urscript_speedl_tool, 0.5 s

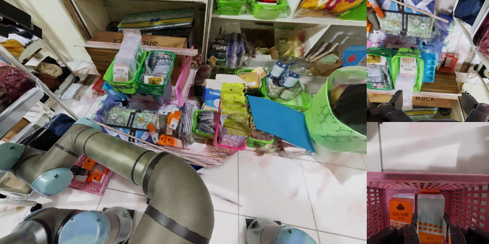R -473 677 154, 2 100 9, -98 0 20, 36. L -415 199 392, 3 84 55, -100 0 6, 87. Camera 750, -3 86 52, 100 3 0

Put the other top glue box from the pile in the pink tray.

speedl(in_tool([-0.001, -0.001, -0.009, 0.00, 0.00, 0.00]), a=5) # right
rq_move(120) # right
speedl(in_tool([0.000, 0.000, 0.000, 0.00, 0.00, 0.00]), a=5) # left
rq_move(1) # left
